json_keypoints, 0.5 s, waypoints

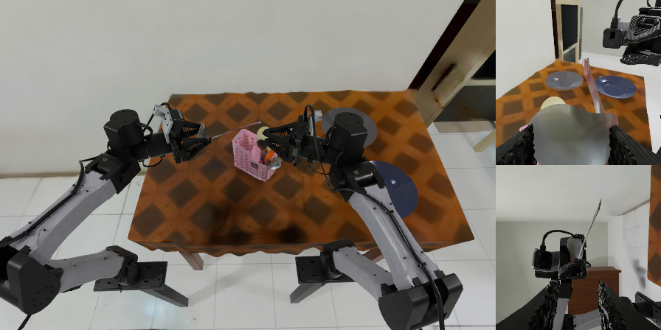R 246 -112 371, 42 90 -11, -3 -10 -99, 34. L 276 54 352, 35 -93 -12, -93 -36 3, 49. Camera -167 -47 870, 55 -2 -83, -3 -100 0
{"right": {"points": [195.0, -220.3, 383.4, 246.5, -109.5, 397.3, 244.8, -115.1, 343.8]}, "left": {"points": [234.1, 165.4, 366.3, 243.9, 41.7, 352.7, 308.7, 66.5, 350.7]}}

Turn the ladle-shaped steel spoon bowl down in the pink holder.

{"right": {"points": [201.7, -213.8, 391.7, 251.7, -102.4, 406.1, 250.0, -107.5, 353.2]}, "left": {"points": [218.8, 185.0, 362.5, 244.7, 67.1, 362.5, 269.5, 75.5, 363.8]}}
